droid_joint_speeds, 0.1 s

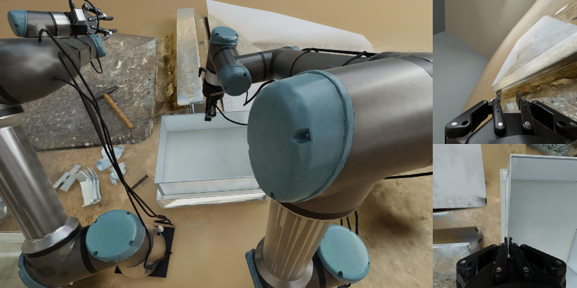R joints 108 -78 106 -118 -78 -79, 446 89 145, -7 20 -98, -99 -14 4, 4. L joints 113 -53 77 -166 -143 -90, 768 503 324, 74 -55 -38, -58 -25 -78, 41. Camera -111 -8 766, 58 7 -81, 8 -100 -3

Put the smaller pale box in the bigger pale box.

[0.00, 0.04, 0.06, -0.10, 0.00, 0.00, 1.00, 0.00, 0.00, 0.00, 0.00, 0.00, 0.00, 0.52]
